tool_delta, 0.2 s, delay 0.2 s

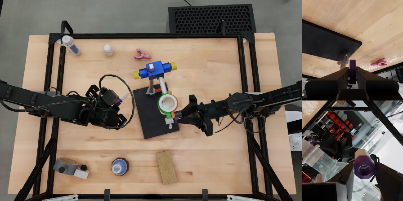R 93 723 95, -97 0 -23, 17 -70 -70, 23. L -137 798 165, 43 81 39, -68 0 74, 10. Camera 949, -1 98 21, 100 1 0

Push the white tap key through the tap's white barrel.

R500501500500500500477 L491477491507496511490
